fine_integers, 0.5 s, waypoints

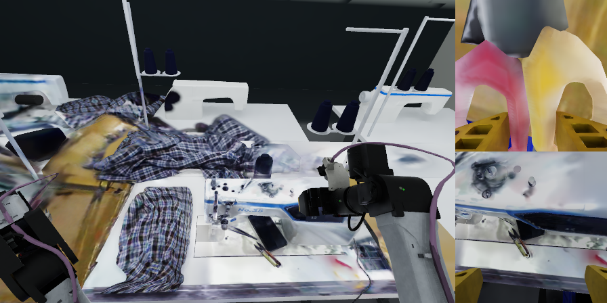R 243 -240 335, 59 13 -79, 11 -99 -8, 79. L 253 550 97, 7 5 -100, 41 -91 -2, 33. Camera -140 36 787, 80 -6 -60, -4 -100 4
24343,-23975,33480,-28695,-1164,-9561,7870,25347,55039,9696,-30334,-6522,-1245,3270

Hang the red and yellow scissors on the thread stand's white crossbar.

22564,-16567,36579,-25367,-1849,-11581,6470,27711,43037,21219,-29230,5398,-5450,0
